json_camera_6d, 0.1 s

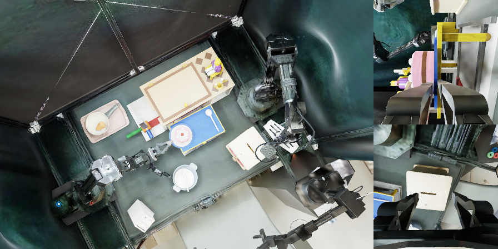R 366 66 1226, -9 23 97, 69 71 -11, 62. L -73 84 1368, 89 -46 6, 1 13 99, 4. Camera 1459, 0 -14 -99
{"right": {"position": [0.366, 0.066, 1.226], "rotation": [0.715, -0.662, 0.225, 0.694, 0.712, -0.106], "gripper": 0.062}, "left": {"position": [-0.073, 0.084, 1.368], "rotation": [0.465, 0.877, -0.118, 0.006, 0.130, 0.992], "gripper": 0.004}}

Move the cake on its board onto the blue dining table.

{"right": {"position": [0.366, 0.066, 1.226], "rotation": [0.715, -0.662, 0.225, 0.693, 0.713, -0.105], "gripper": 0.062}, "left": {"position": [-0.073, 0.084, 1.368], "rotation": [0.465, 0.877, -0.118, 0.006, 0.130, 0.992], "gripper": 0.017}}
